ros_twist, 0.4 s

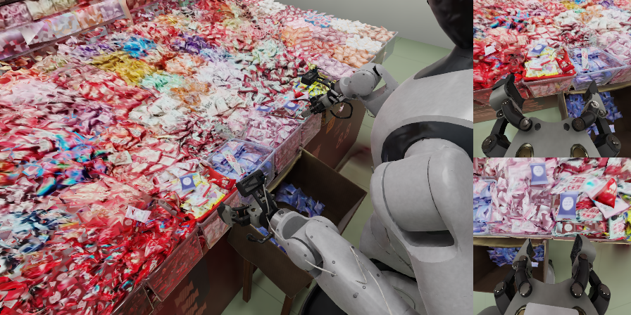R 411 -269 223, 67 5 -74, 5 -100 -2, 78. L 358 232 242, 95 -17 -26, -18 -98 1, 121. Camera 41 650 882, 44 -58 -69, -79 -61 0

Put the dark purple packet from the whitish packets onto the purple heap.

right_twist: {linear: {x: 0.098, y: -0.029, z: 0.028}, angular: {x: 0.00, y: 0.78, z: -0.16}}
right_gripper: {position: 0.058}
left_twist: {linear: {x: 0.000, y: 0.000, z: 0.000}, angular: {x: 0.00, y: 0.00, z: 0.00}}
left_gripper: {position: 0.121}
